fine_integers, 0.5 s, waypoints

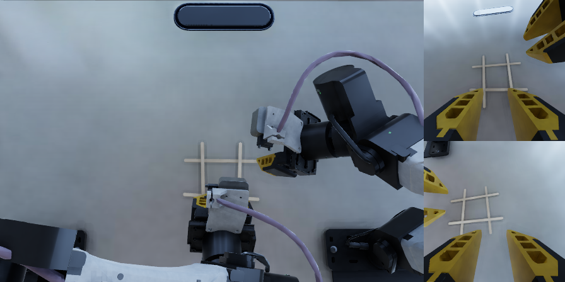R 170 -103 64, 9 68 -72, 99 -14 -1, 38. L 78 -24 59, 77 -1 -63, -6 -100 -6, 38. Camera -4 -2 699, 28 -1 -96, -1 -100 1
16978,-10325,6351,-19182,-16535,-7560,3826,7805,-2446,5859,-28135,1165,-13310,3834

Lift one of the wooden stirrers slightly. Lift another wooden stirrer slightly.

15937,-8647,4713,-17881,-17145,-7396,3770,6912,-5120,4725,-28186,806,-14020,3810
